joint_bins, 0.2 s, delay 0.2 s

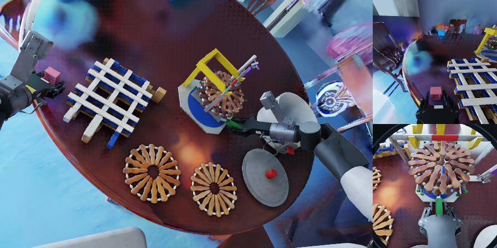R joints 22 71 -46 -66 46 7 42, 456 -443 37, 50 40 -77, 63 -78 0, 39. L joints -24 28 36 -68 -28 17 -19, 593 146 32, 69 -49 -53, -57 -82 0, 46. Camera 136 197 697, 38 -51 -77, -22 -86 46

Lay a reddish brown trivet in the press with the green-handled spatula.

128 128 128 128 128 128 128 143 128 128 128 128 128 128 128 166
